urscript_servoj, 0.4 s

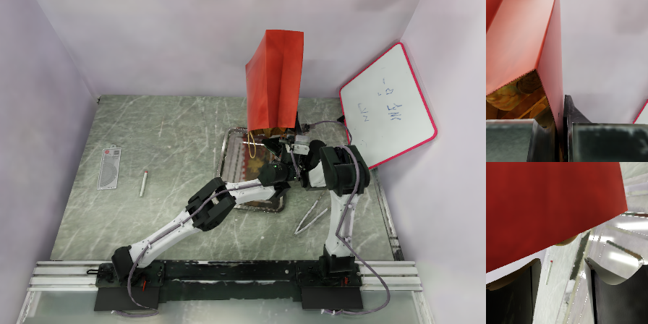R joints 5 127 47 79 -41 67, 448 -129 82, 70 72 -1, 27 -27 -92, 40. L joints -62 162 130 87 -36 41, 423 -195 271, 75 -10 66, -13 -99 1, 3. Camera -166 -12 971, 51 -3 -86, -1 -100 3
servoj([0.0856, 2.2240, 0.8229, 1.3731, -0.7190, 1.1678]) # right
rq_move(138) # right
servoj([-1.0776, 2.8235, 2.2627, 1.5187, -0.6338, 0.7110]) # left
rq_move(246) # left

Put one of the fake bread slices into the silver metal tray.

servoj([0.0623, 2.2382, 0.8164, 1.4172, -0.7260, 1.1246]) # right
rq_move(137) # right
servoj([-1.0887, 2.8949, 2.3860, 1.5059, -0.5803, 0.7476]) # left
rq_move(255) # left
